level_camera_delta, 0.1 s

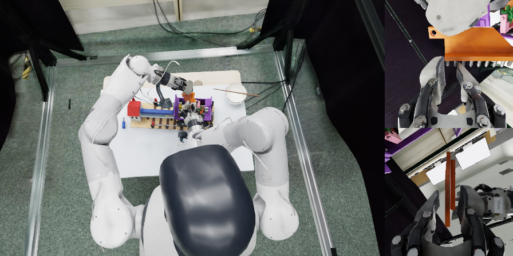R -11 997 462, -20 35 91, -88 -48 -1, 28. L -7 953 517, 84 52 -13, -46 82 34, 17. Camera 1235, 0 94 34, 100 0 0

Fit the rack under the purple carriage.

R498505509500500499501 L500500500500500500483
